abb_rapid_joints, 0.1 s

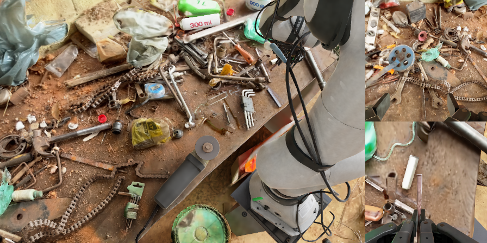R joints -35 12 -17 -143 10 155 27, 289 -699 83, 2 -1 -100, -100 -4 -2, 8. L joints 9 -63 5 -164 -2 127 10, 345 384 396, 46 0 -89, 4 -100 2, 89. Camera 69 9 970, 30 -28 -91, -68 -73 0
T_ROB_R: MoveAbsJ [-34.7,12.2,-17.1,-142.8,10.3,155.1,26.7], vmax, fine, tool0;
T_ROB_R: g_MoveTo 7.7;
T_ROB_L: MoveAbsJ [8.8,-63.4,4.6,-163.7,-2.0,127.3,9.7], vmax, fine, tool0;
T_ROB_L: g_MoveTo 88.8;

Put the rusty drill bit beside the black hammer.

T_ROB_R: MoveAbsJ [-37.7,19.1,-16.9,-137.2,13.0,154.6,23.5], vmax, fine, tool0;
T_ROB_R: g_MoveTo 0.0;
